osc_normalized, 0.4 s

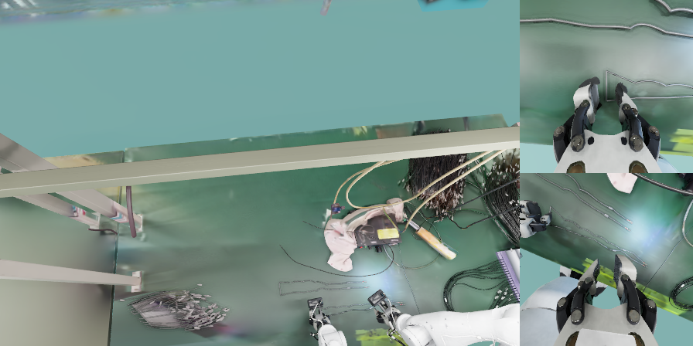R 279 -79 203, 33 16 -93, 40 -92 -2, 25. L 292 166 31, 42 2 -91, 3 -100 -1, 26. Camera 427 423 1628, 37 -6 -93, -17 -99 0

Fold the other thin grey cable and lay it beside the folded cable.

[-0.003, -0.006, 0.000, -0.005, -0.007, 0.011, 0.57, -0.001, -0.005, -0.003, 0.000, -0.001, -0.001, 0.57]
